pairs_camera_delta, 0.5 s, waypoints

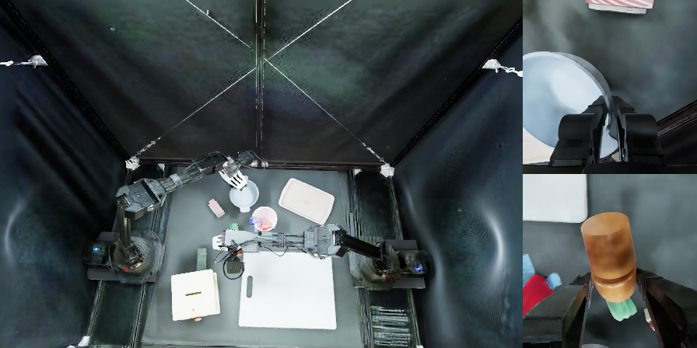R -100 270 1171, 2 31 95, -100 6 0, 38. L -109 50 1250, 18 42 89, -68 -60 42, 2. Camera 1241, 1 -42 -91

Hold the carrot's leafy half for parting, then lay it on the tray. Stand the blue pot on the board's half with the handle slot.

R: position x=-4 y=-11 z=-17 rotation rx=+0.1 ry=-1.9 rz=+0.9 grip=-38 | L: position x=+4 y=-15 z=-18 rotation rx=+1.9 ry=+1.7 rz=-1.3 grip=-2
